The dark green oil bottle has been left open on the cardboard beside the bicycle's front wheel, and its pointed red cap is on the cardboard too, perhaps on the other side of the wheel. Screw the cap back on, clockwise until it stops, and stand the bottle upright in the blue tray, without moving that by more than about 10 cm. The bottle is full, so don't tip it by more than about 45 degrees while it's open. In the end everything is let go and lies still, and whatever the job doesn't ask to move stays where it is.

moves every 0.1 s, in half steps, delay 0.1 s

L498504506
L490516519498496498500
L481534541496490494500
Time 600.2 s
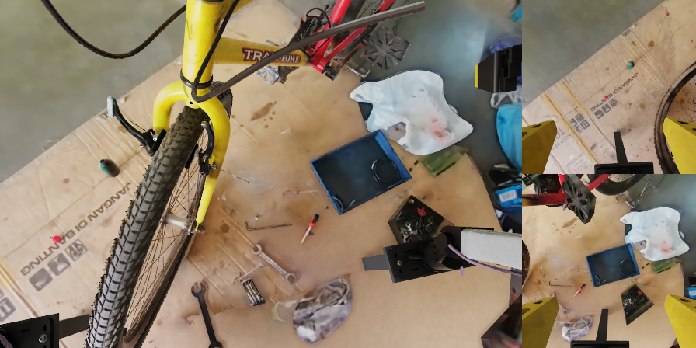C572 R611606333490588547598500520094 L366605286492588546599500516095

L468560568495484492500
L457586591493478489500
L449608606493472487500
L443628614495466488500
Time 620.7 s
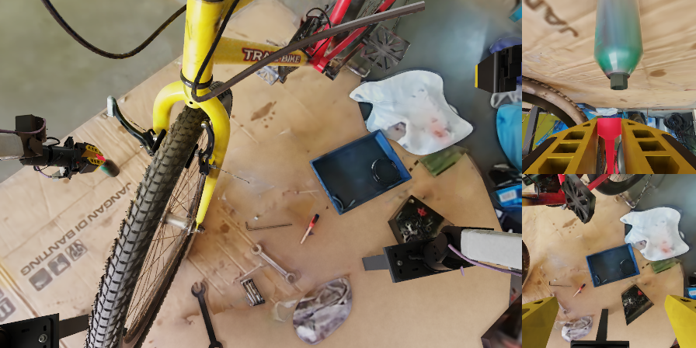C572 R612606333490588547598500520094 L397736336569569521467503594019

L499494508
L498496506
hold
hold
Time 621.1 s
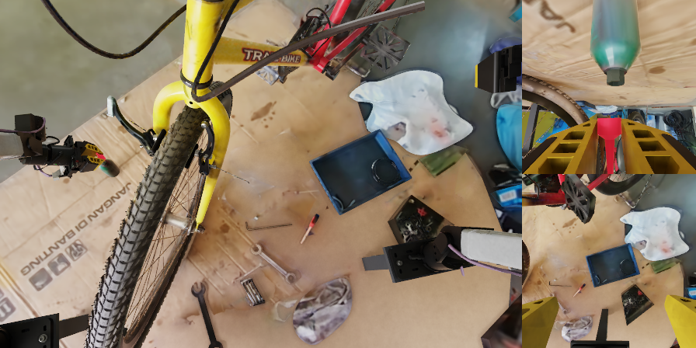C572 R612606333490588547598500520094 L397735337570568522467503594019

hold
L496508502
L494516502
L492522501
L492528495
L497524492
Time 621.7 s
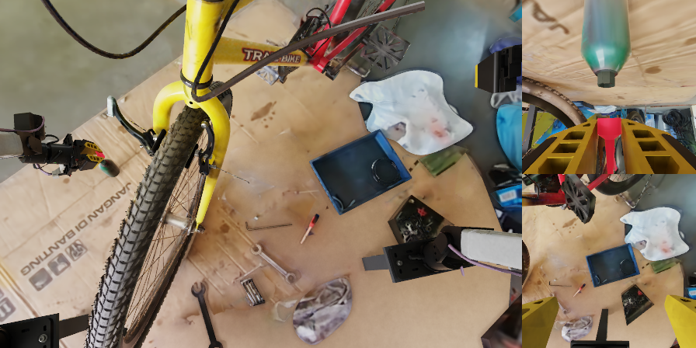C572 R612606333490588547598500520094 L395737338569568523467502594019

L497522492498502502490
L496520494
L494522496
L497522492
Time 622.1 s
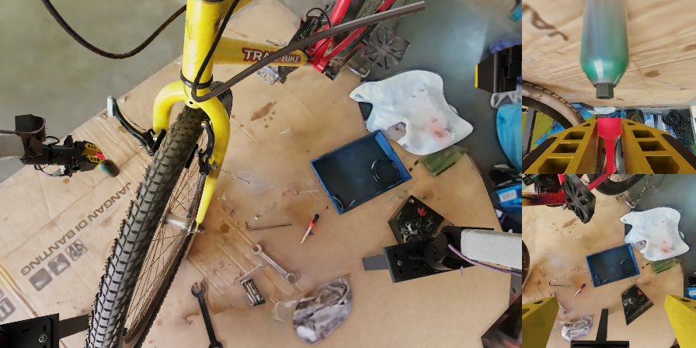C572 R612606333490588547598500520094 L395739339569568524467501594019

L499518488
L501514486
L501510488
L501510488
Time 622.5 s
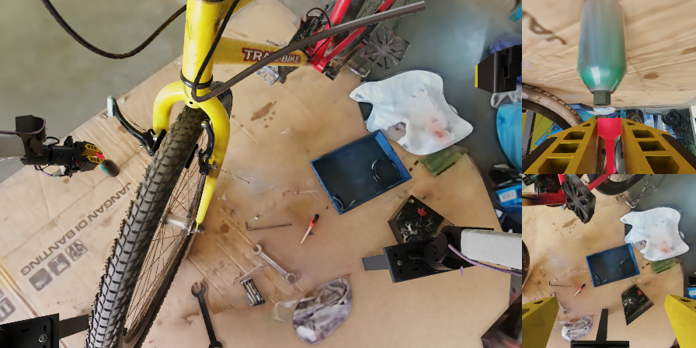C572 R612606333490588547598500520094 L394740339569568524466501594019

L501510488
L501510490
L501508492
L500506496
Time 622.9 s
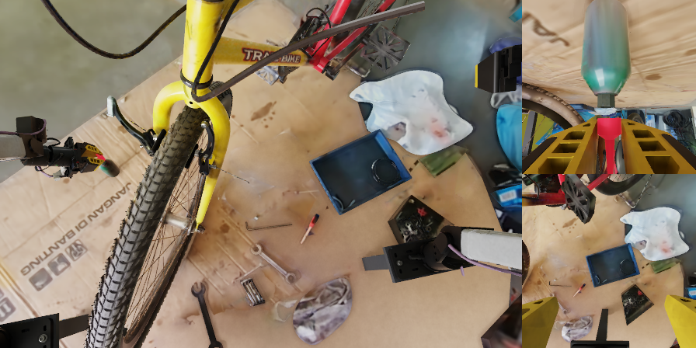C572 R612606333490588547598500520094 L395741338569568522467502595019

hold
hold
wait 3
L498504500
L496506500
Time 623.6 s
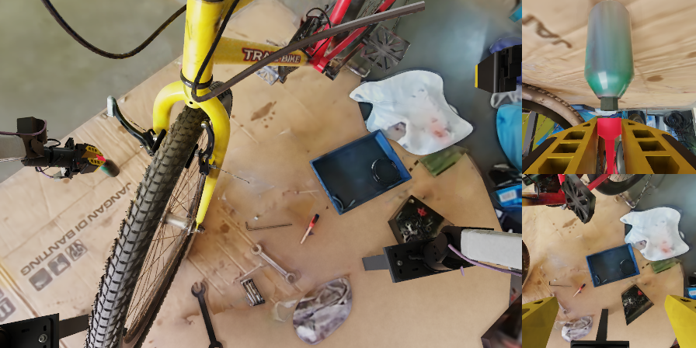C572 R612606333490588547598500520094 L395741338569569522467502595019

L498510500
L498512498
L498514498
L498514498
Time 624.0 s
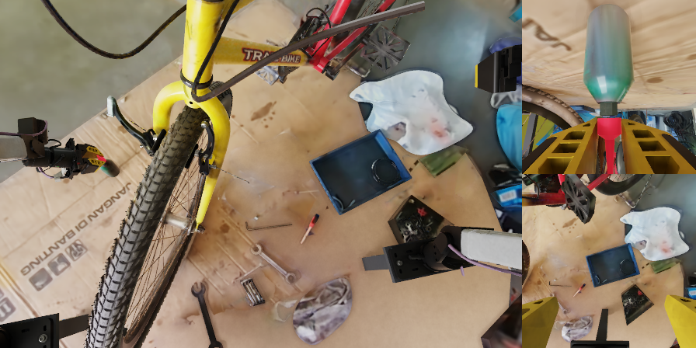C572 R612606333490588547598500520094 L395742337569569522468503595019

L498514498
L498514496
L498510498
L498508498
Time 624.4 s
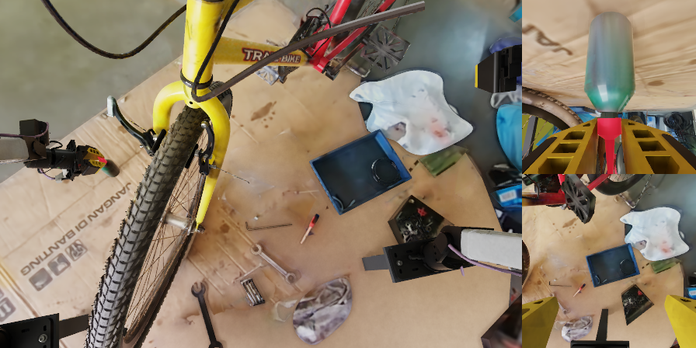C572 R612606333490588547598500520094 L394744337569569522467502595019

L500506498
L500506496
L500506496
L500506496
L500506496
L500506496
L500506496
L500506496
L502506494
L502506494
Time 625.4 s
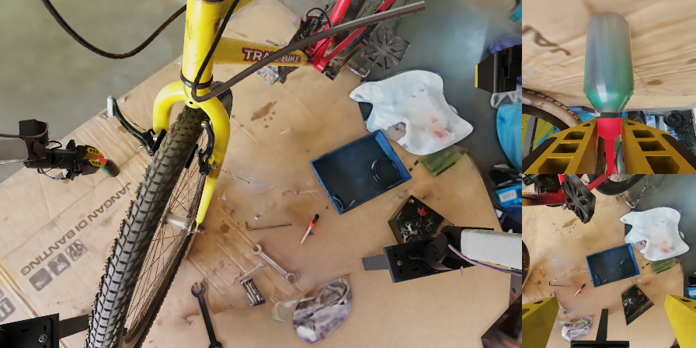C572 R612606333490588547598500520094 L394744338569568523468502595019

L500506494
L500504496498500502537
L502504498500500500537
L500502498495500514524
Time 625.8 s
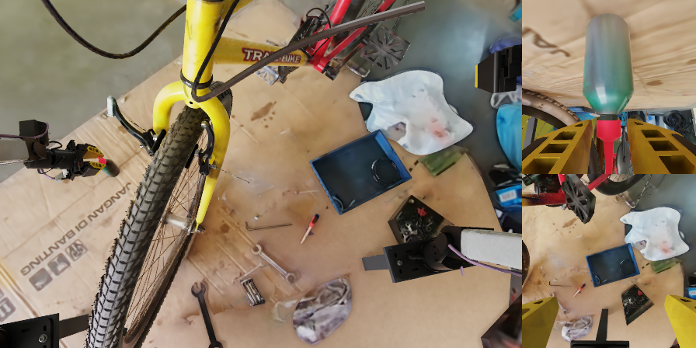C572 R612606333490588547598500520094 L394746337569569522467502595054

L500492504492500527500
L497484512489500537500
L498472520489500543500
L501468518486500547500
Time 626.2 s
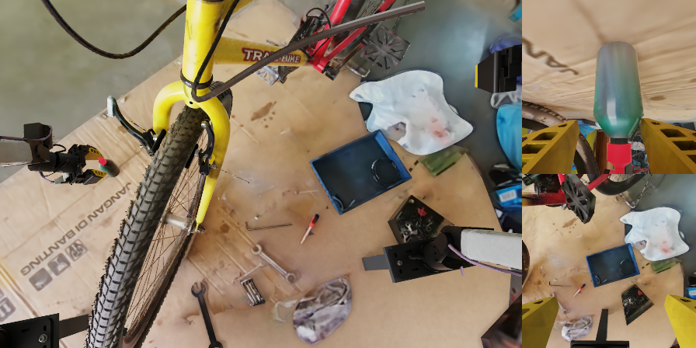C572 R612606333490588547598500520094 L393749335559579519468502595055

L499466514484500545500
L495464512483498543500
L493464509483498543500
L491462509483496541500
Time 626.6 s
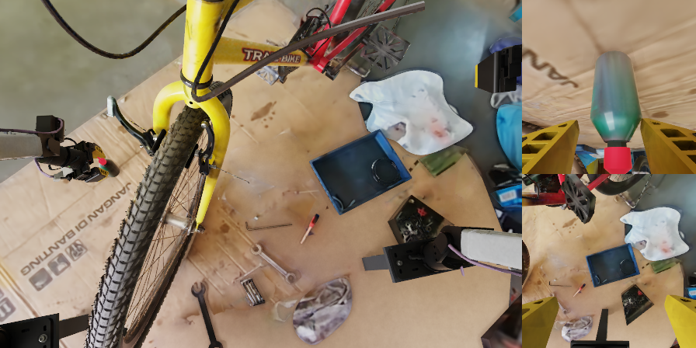C572 R612606333490588547598500520094 L394749336541590512469502595055

L493460509485496539500
L491458507485496537500
L491458507485496535500
L491458507485496533500
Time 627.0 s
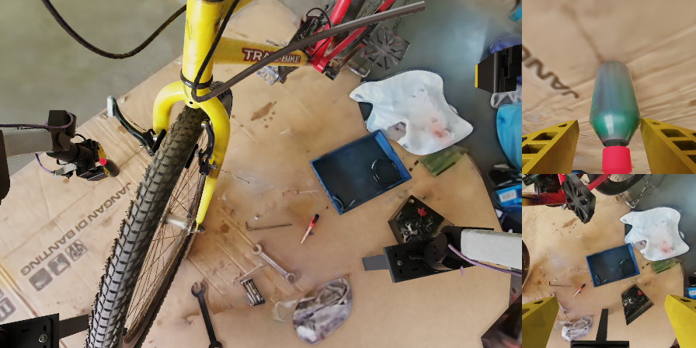C572 R612606333490588547598500520094 L393749336525597506469502595055

L491458509487496531500
L493460511490496529500
L493464511492496529500
L493470509492498527500
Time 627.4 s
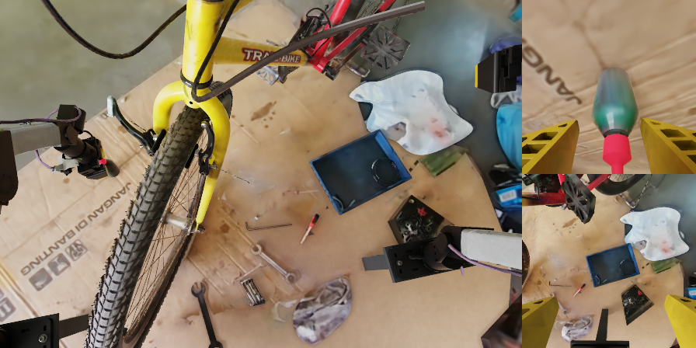C572 R612606333490588547598500520094 L393747336511599500468503595055

L494476506492498525500
L494480502493488517500
L496484498493478511500
L496482500496480506500
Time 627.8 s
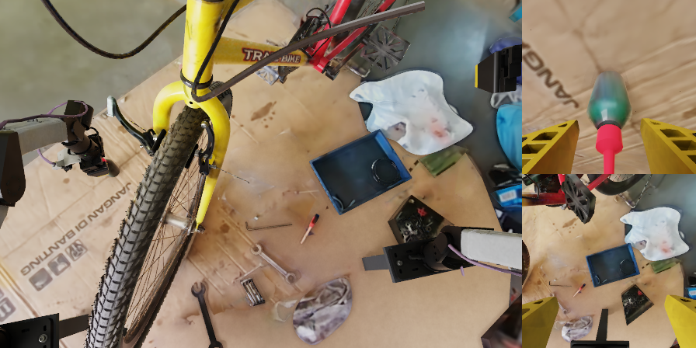C572 R612606333490588547598500520094 L392746336502600497465503594055

L500480506498486504500
L501478508500492504500
L501478510
L501478510
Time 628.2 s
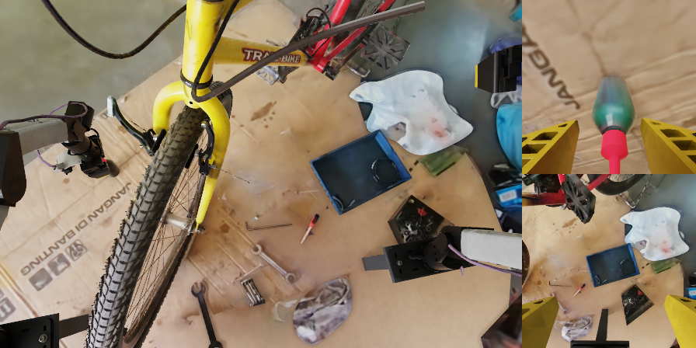C572 R612606333490588547598500520094 L392746335501600496460504592055

L501478510
L503480510
L503482510
L503484510
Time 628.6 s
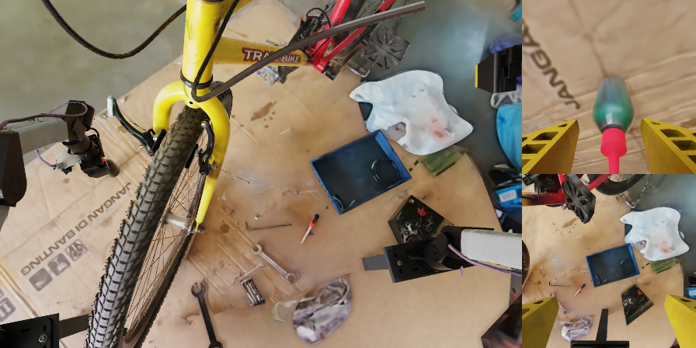C572 R612606333490588547598500520094 L392745335500600495459504591055

L501486510
L499486510
L499488510
L499488510
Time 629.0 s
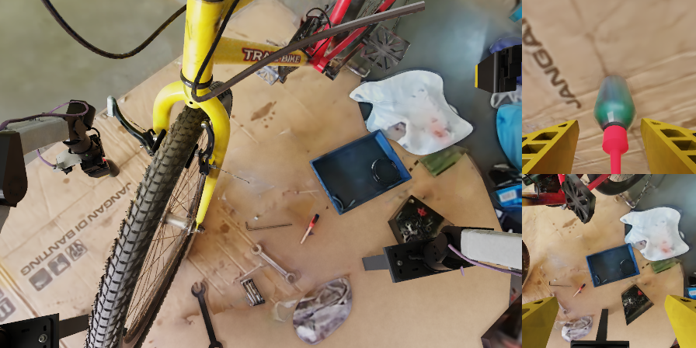C572 R612606333490588547598500520094 L392745335500600495459505591055

L499488510
L499490510
L499490510
L499490508
L499492508
L500496504
hold
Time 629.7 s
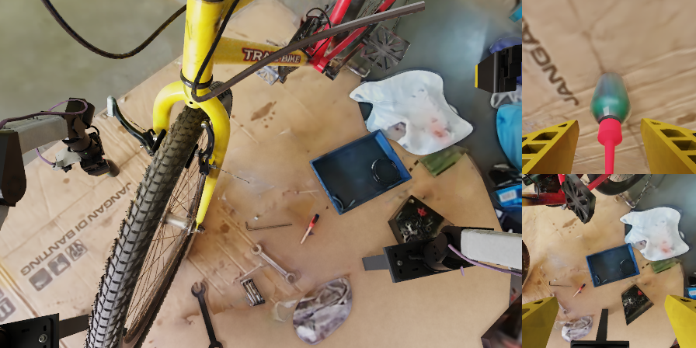C572 R612606333490588547598500520094 L392743337500600496459503591055

L500504498
L500504498
L500504498
L500504498
L500504498
L500504498
L500504498
L500504498
hold
L502500498
L504496498
L504496498
L504496498
L504498498500500500460
L504498498500500500460
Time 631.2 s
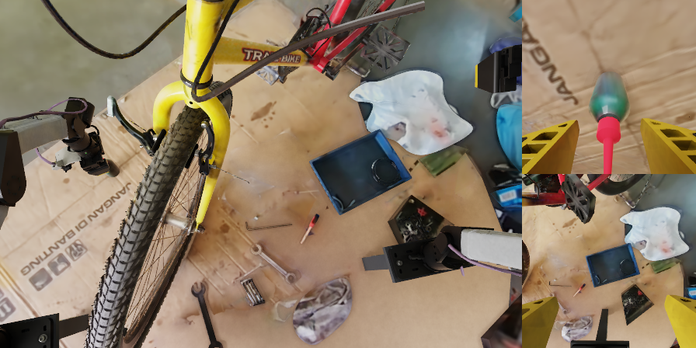C572 R612606333490588547598500520094 L392743337500600496459503591036

L504498498500500500476
L502496500500500500492
L502496500500500498493
L502496500500500498493
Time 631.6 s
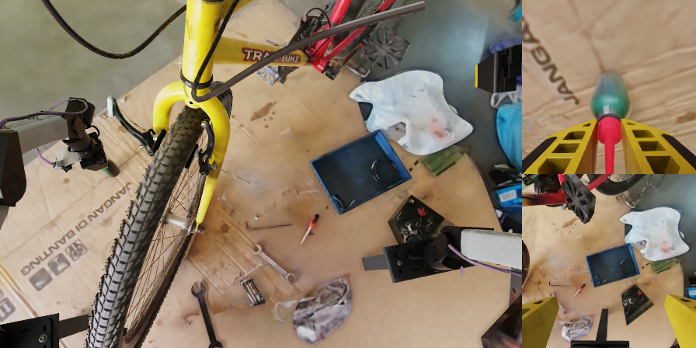C572 R612606333490588547598500520094 L392743336500600496459503591019

L500504496
L500510494498500500490
L501514490
L501518488
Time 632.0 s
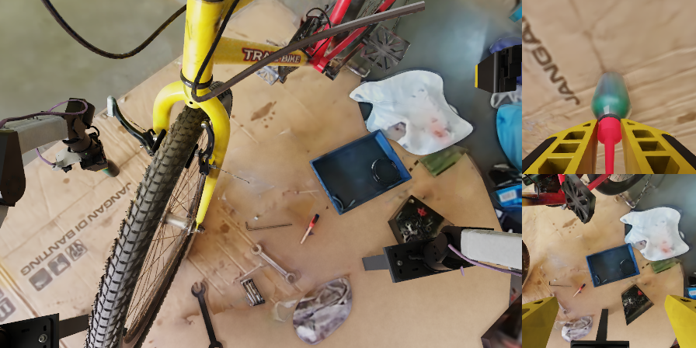C572 R612606333490588547598500520094 L392743336500600496459503591019

L499522484496500500490
L500526478494500500490
L500528478492500499490
L502528478492500499490
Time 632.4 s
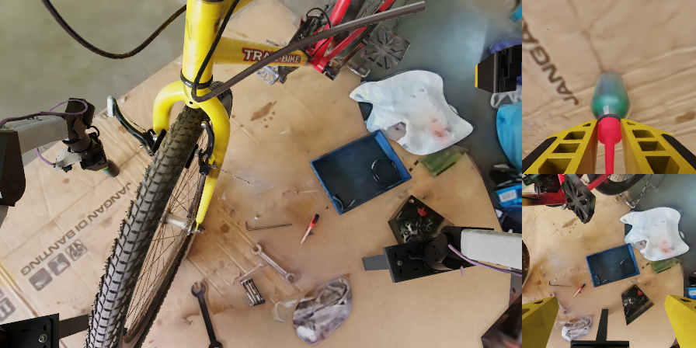C572 R612606333490588547598500520094 L392743336500600497459503591019

L500526478492500499490
L500526478492544499490
L500526478492588497490
L500526478492624497490
L500526478492644497490
L500526478492654497490
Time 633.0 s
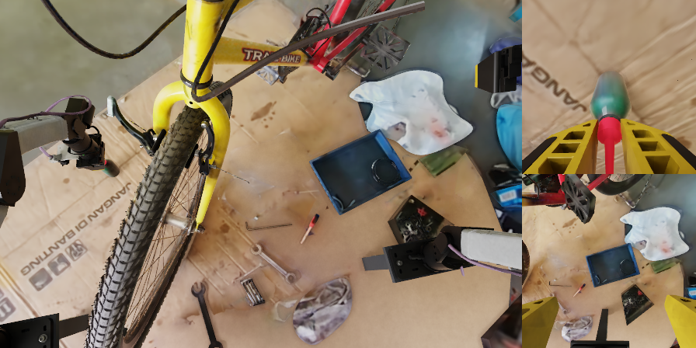C572 R612606333490588547598500520094 L392743337499600498503503600019

L500526478492658497490
L500526478492662497490
L500526478492662497490
L500526478492664497490
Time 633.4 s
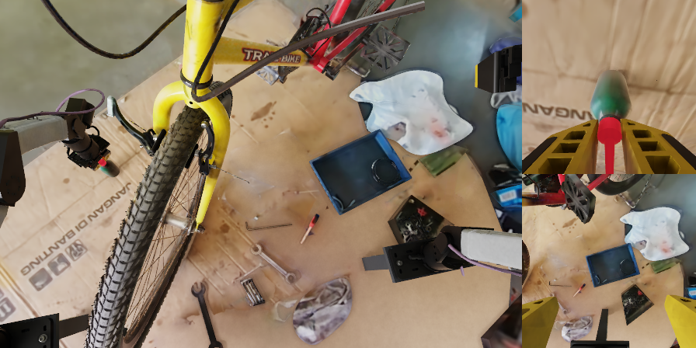C572 R612606333490588547598500520094 L393743338499600498570502572019

L500526478492664497490
L500528480492664497490
L502528480492664497490
L499528482494662498490
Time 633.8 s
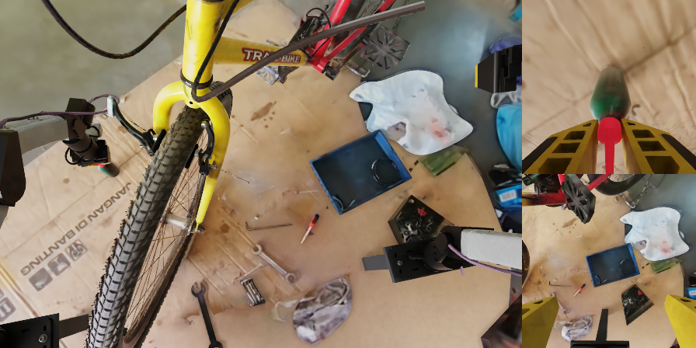C572 R612606333490588547598500520094 L394743338499600499600501503019

L499528482494662498490
L497528482494662498490
L495528482494664498490
L495528484494664498490
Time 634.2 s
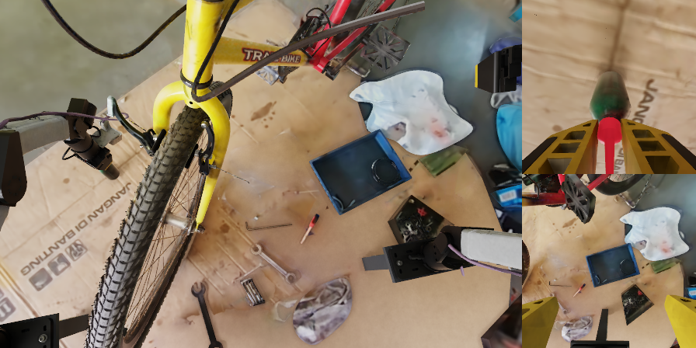C572 R612606333490588547598500520094 L396743337500600499575499433019

L495528484494664498490
L495528484494618498490
L497528484494576498490
L497528484494540498490
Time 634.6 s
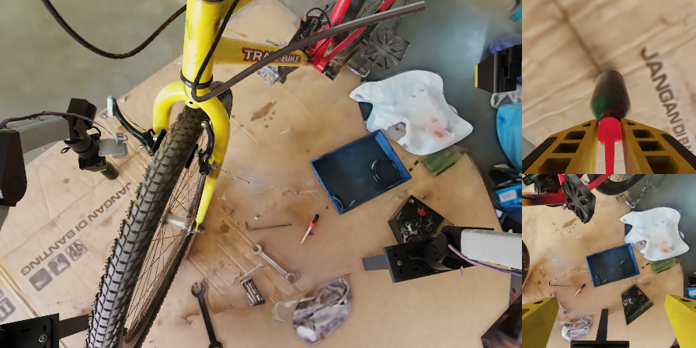C572 R612606333490588547598500520094 L396743336500600498522498402019

L497528486496522498490
L497528486496512498490
L497528486496508500490
L499528486
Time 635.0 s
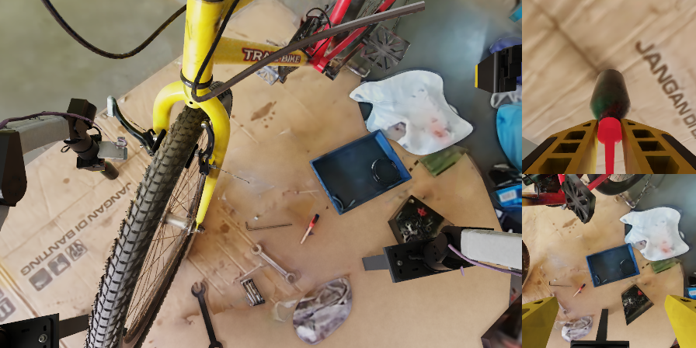C572 R612606333490588547598500520094 L396743336500600498513498401019

L499526486
L499526488
L499524486
L499524486
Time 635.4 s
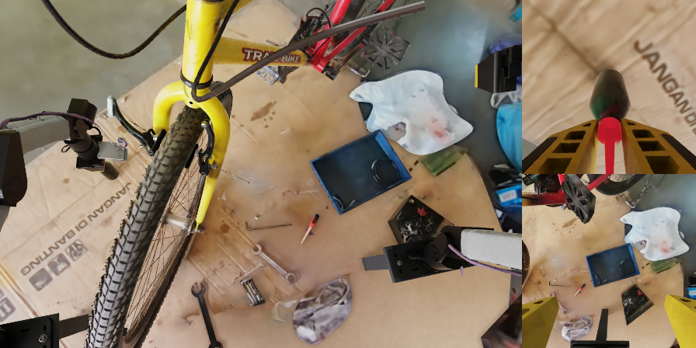C572 R612606333490588547598500520094 L396743336500600497512497401019

L499524486
L499524486
L499522486
L499522486
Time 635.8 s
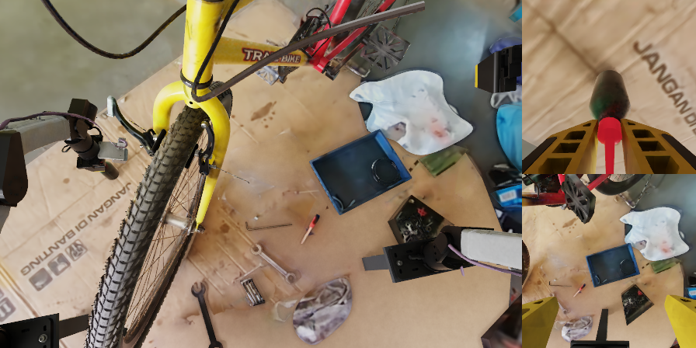C572 R612606333490588547598500520094 L396744336501600497511497401019

L497522486
L497522486
L497522486
L497522486
L497524482
L498524476
L500526472
L498526474496534500490
L498526474496572500490
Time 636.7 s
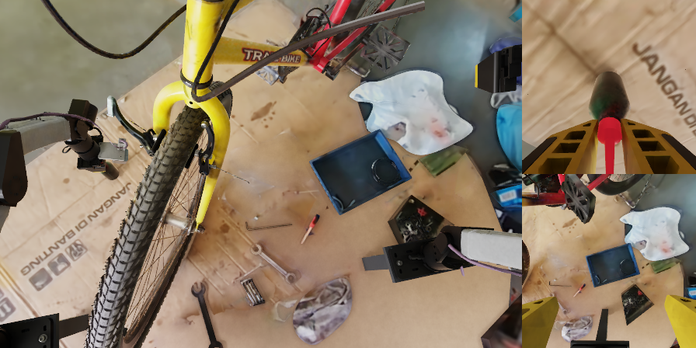C572 R612606333490588547598500520094 L396744335501600498509498400019

L498526474494604498490
L498526476496622498490
L498524476496592500490
L498526476496558500490
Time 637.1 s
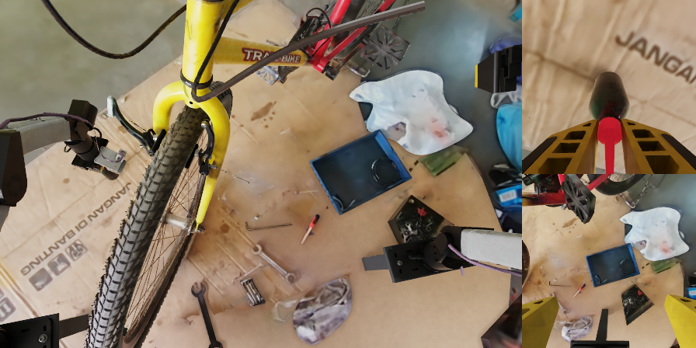C572 R612606333490588547598500520094 L396744334501600497460498408019

L498526478496528500490
L498524480496514500490
L498524480496506500490
L498524480
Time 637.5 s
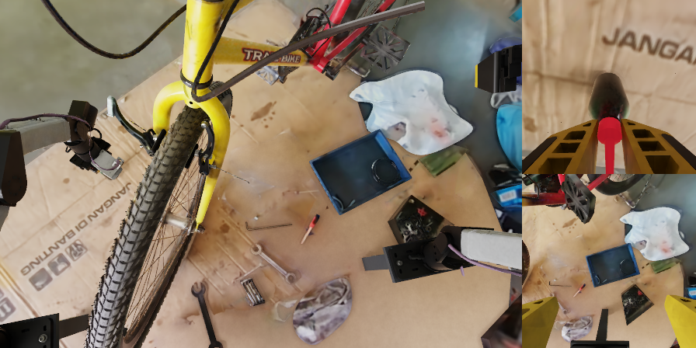C572 R612606333490588547598500520094 L396744334501600496449498414019

L498524480
L497524482
L498524480
L498524480
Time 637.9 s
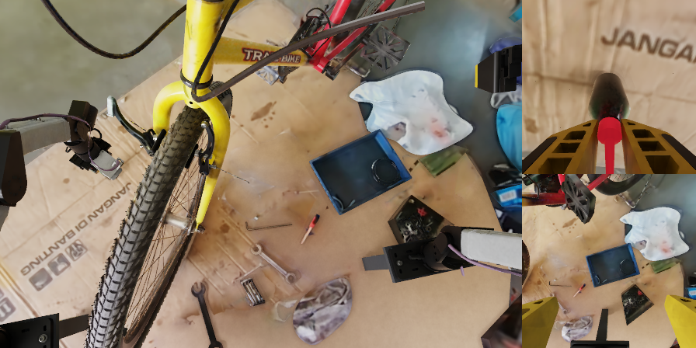C572 R612606333490588547598500520094 L396744334501600496448498415019

L497524482
L498524480
L498524480
L499514488498498500490
L502502498500500500490
L500504496500500500524
L500504496500500500524
L500502496500498500517
L500494496
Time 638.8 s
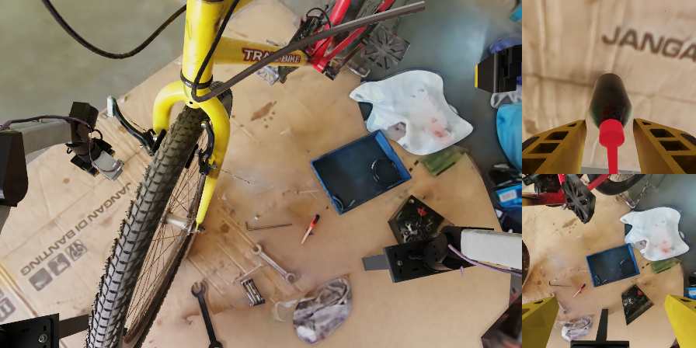C572 R612606333490588547598500520094 L396746333501600497448498415041

L502488502
L502486502
L500480502
L496476504502498500500
L498474506502452500500
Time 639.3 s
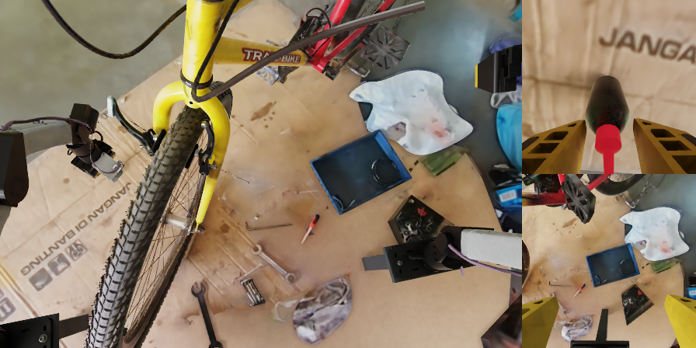C572 R612606333490588547598500520094 L396747332501600496448497415041

L499472512504406502500
L499472512504366502500
L497472512504346502500
L497472510502334502500
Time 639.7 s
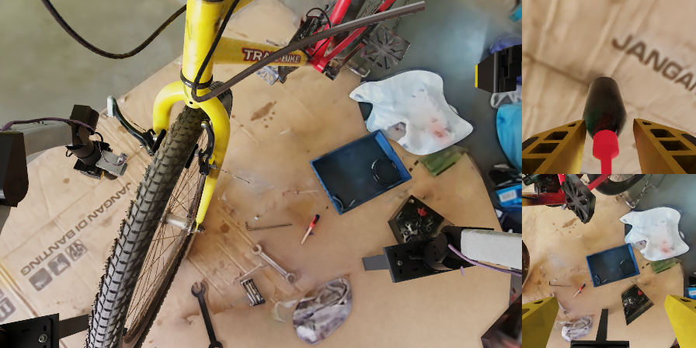C572 R612606333490588547598500520094 L396747333502600498494498400042

L497472510502330502500
L497472510502326502500
L497474510500326502500
L497474508500326502500
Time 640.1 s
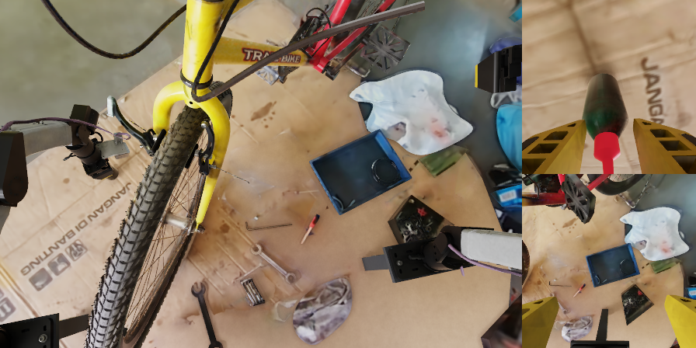C572 R612606333490588547598500520094 L396747334500600499567499426042

L497474508500324502500
L497474510502324502500
L497474512502324502500
L497474514504324502500
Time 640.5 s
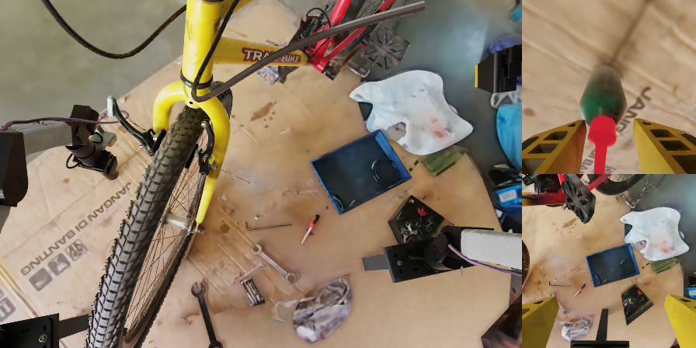C572 R612606333490588547598500520094 L395747334499600497600501498042

L499472516504324502500
L499472516504324502500
L499472518506324500500
L499472518506326500500
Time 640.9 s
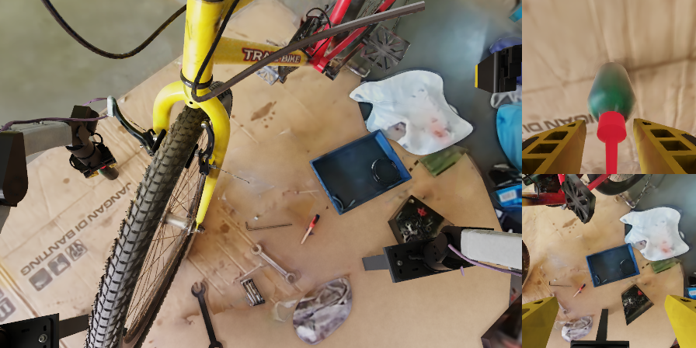C572 R612606333490588547598500520094 L394747333499600495569504572042

L498472520506326502500
L494470522504324504500
L490472519504324504500
L491472517504370506500
